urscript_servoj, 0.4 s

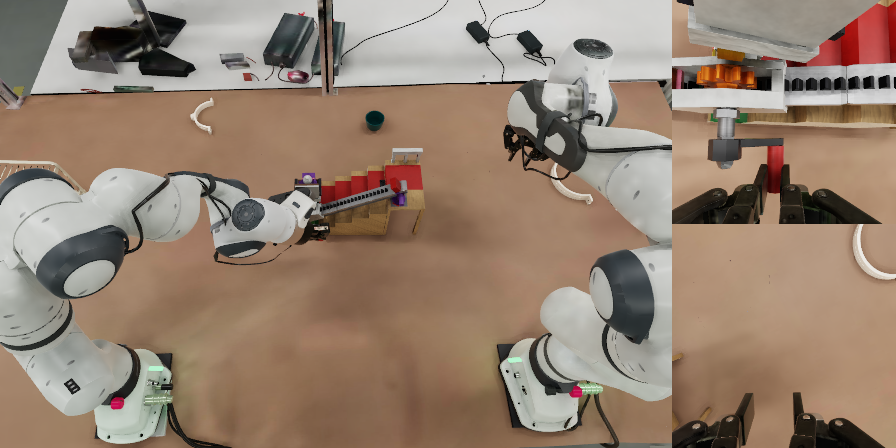R joints -44 -18 45 -132 15 118 17, 472 -482 286, 0 0 -100, -40 -92 0, 36. L joints -45 19 -5 -138 32 185 -83, 351 35 106, 26 -40 -88, 0 -91 42, 14. Camera -157 -10 1206, 44 0 -90, -2 -100 -1
servoj([-0.7593, -0.3061, 0.7874, -2.3067, 0.2623, 2.0675, 0.2954]) # right
rq_move(150) # right
servoj([-0.7875, 0.3297, -0.0874, -2.4137, 0.5548, 3.2303, -1.4557]) # left
rq_move(214) # left

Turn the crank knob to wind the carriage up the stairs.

rq_move(151) # right
servoj([-0.9107, 0.3660, 0.0399, -2.4293, 0.5524, 3.2514, -1.4795]) # left
rq_move(255) # left
